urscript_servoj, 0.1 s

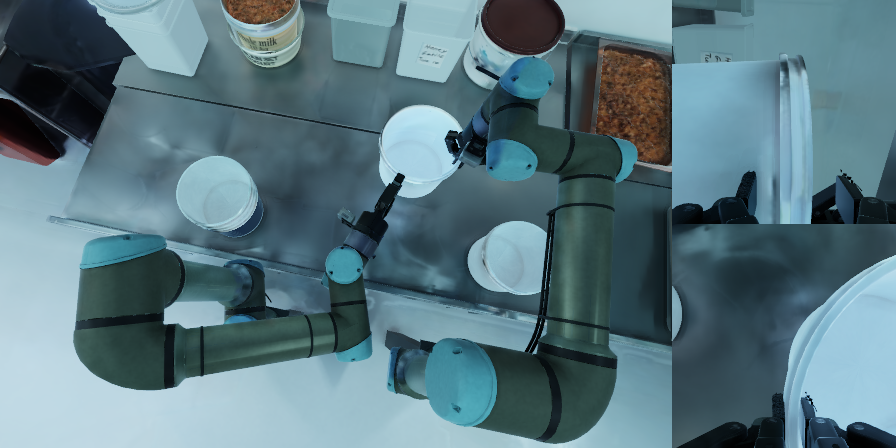R joints 90 -81 77 -86 -90 19, 558 -169 354, 0 0 -100, 31 95 0, 13. L joints 18 -100 122 -24 38 -90, 467 -23 352, 94 -34 3, -1 5 100, 56. Camera 136 73 1110, 24 5 -97, 20 -98 0
servoj([1.5767, -1.4120, 1.3401, -1.5067, -1.5780, 0.3343]) # right
rq_move(218) # right
servoj([0.3069, -1.7473, 2.1322, -0.4161, 0.6583, -1.5779]) # left
rq_move(91) # left

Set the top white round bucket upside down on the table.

rq_move(255) # right
servoj([0.3403, -1.7084, 2.0979, -0.4100, 0.6853, -1.5897]) # left
